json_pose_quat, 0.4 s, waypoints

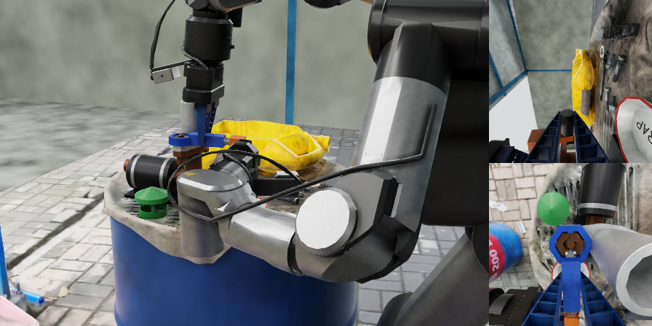R 425 47 153, 8 3 -100, 22 -98 -1, 22. L 327 26 111, 12 -99 0, 0 0 -100, 15. Camera -121 973 430, 42 -86 -29, -90 -44 0
{"right": {"position": [0.425, 0.047, 0.153], "rotation": [0.010, -0.993, -0.108, -0.044], "gripper": 0.022}, "left": {"position": [0.327, 0.026, 0.111], "rotation": [0.042, -0.044, 0.707, -0.705], "gripper": 0.015}}

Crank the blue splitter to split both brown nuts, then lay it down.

{"right": {"position": [0.424, 0.047, 0.152], "gripper": 0.000}, "left": {"position": [0.334, -0.007, 0.139], "rotation": [0.044, -0.044, 0.706, -0.706], "gripper": 0.000}}
